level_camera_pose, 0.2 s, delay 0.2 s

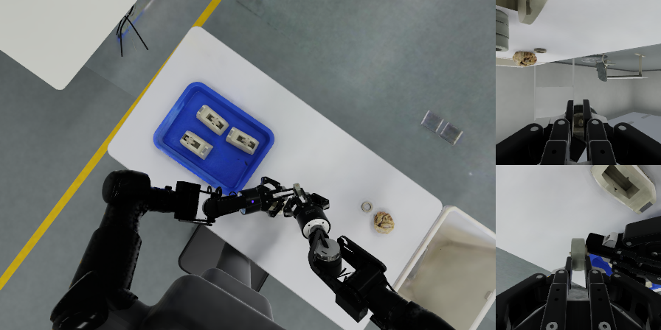R 158 828 -58, -9 87 49, -98 0 -19, 18. L 134 869 -58, 93 34 18, -19 0 98, 12. Camera 1003, 0 100 3, 100 0 0
R540707235491587549402500481018 L533717236593534518481500598012

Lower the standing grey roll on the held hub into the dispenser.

R540707235491587549402500481000 L531717235593533518481500598011
